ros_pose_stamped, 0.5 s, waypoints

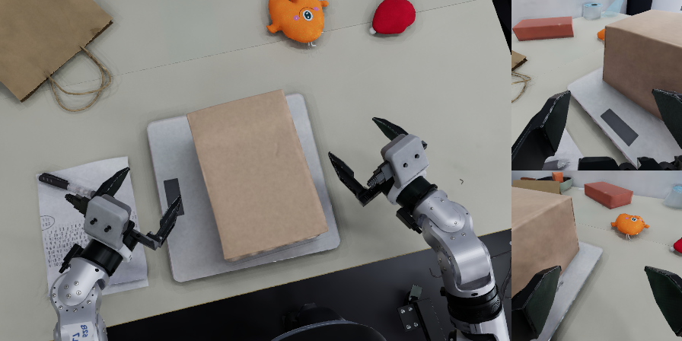R 323 -161 105, 87 40 -28, 41 -91 -2, 82. L 325 142 107, 72 -64 -27, -66 -75 2, 82. Camera 141 34 822, 24 -6 -97, -24 -97 0
right_pose: {position: {x: 0.3230, y: -0.1607, z: 0.1047}, orientation: {x: -0.783, y: -0.163, z: -0.585, w: 0.136}}
right_gripper: {position: 0.0818}
left_pose: {position: {x: 0.3253, y: 0.1424, z: 0.1065}, orientation: {x: 0.747, y: -0.275, z: 0.563, w: 0.221}}
left_gripper: {position: 0.0818}

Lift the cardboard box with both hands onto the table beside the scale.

right_pose: {position: {x: 0.3236, y: -0.1529, z: 0.1068}, orientation: {x: -0.779, y: -0.166, z: -0.589, w: 0.137}}
left_pose: {position: {x: 0.3264, y: 0.1365, z: 0.1071}, orientation: {x: 0.745, y: -0.277, z: 0.564, w: 0.223}}
